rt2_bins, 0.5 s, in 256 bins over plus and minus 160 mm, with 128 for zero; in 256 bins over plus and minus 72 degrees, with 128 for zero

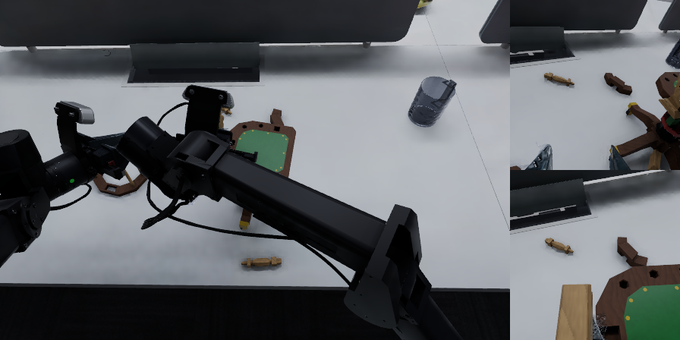R 413 81 199, 84 -19 -51, -25 -97 -5, 8. L 404 243 195, 74 -61 -28, -55 -79 27, 35. Camera 4 4 707, 54 2 -84, -1 -100 -3

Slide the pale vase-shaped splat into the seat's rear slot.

0 129 133 127 130 127 136 255 128 128 128 128 128 128 151
